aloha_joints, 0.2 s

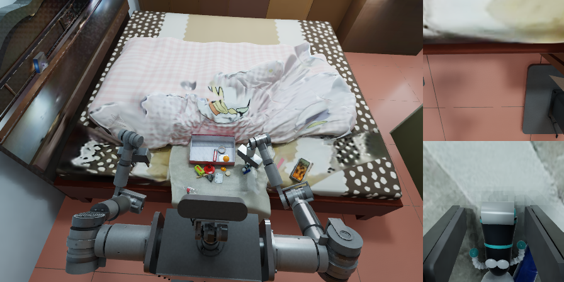R joints 147 -90 -117 -56 15 103 60, 564 -213 24, 14 -10 -99, -63 -78 -1, 33. L joints -117 -87 104 -110 -13 133 -20, 460 423 124, 1 -2 -100, 0 -100 2, 80. Camera -112 5 1263, 56 2 -83, 6 -100 2
[-2.035, -1.518, 1.817, -1.913, -0.227, 2.323, -0.356, 1.00, 2.564, -1.573, -2.034, -0.973, 0.255, 1.798, 1.046, 0.41]

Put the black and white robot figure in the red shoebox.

[-2.035, -1.518, 1.817, -1.913, -0.227, 2.323, -0.356, 1.00, 2.556, -1.574, -2.038, -0.963, 0.253, 1.782, 1.046, 0.10]
